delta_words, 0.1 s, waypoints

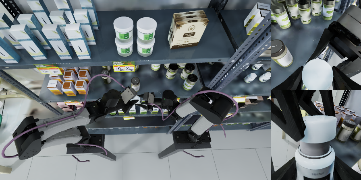R 14 778 354, -96 17 21, 17 -23 96, 45. L -8 728 344, 72 48 51, 58 1 -82, 38. Camera 905, 0 88 48, 100 0 0

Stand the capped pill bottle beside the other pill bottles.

R right 1 down 2 tipaway 0 close 14 L right 1 down 11 near 1 tipnear 1 tipleft 2 close 15
